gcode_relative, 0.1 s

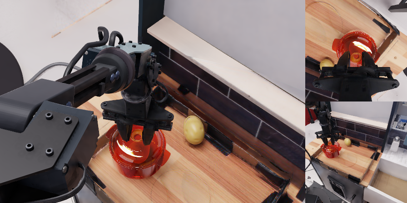R 242 141 72, 1 1 -100, -57 82 0, 21. Camera 12 -132 597, 43 45 -79, 73 -69 0

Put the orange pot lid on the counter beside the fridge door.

G91 G1 X-1.6 Y0.6 Z10.8 A-0.4 B-0.1 C0.0 S5.9
